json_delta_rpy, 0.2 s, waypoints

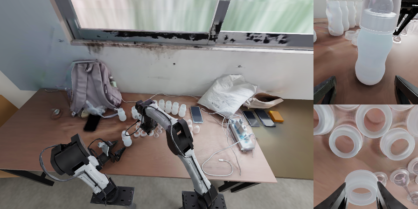R 349 70 55, -4 -3 -100, 77 -64 -1, 38. L 249 251 40, 79 -59 -16, -58 -81 11, 73. Camera -87 -3 799, 67 4 -74, 6 -100 0

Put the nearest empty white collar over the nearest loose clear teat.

{"right": {"position": {"x": 4.0, "y": -8.1, "z": 21.4}, "rotation": {"roll": 1.6, "pitch": -1.6, "yaw": -12.7}, "grip": 0.33}, "left": {"position": {"x": 10.2, "y": 35.3, "z": 17.8}, "rotation": {"roll": 4.4, "pitch": -3.8, "yaw": 2.2}, "grip": 0.76}}
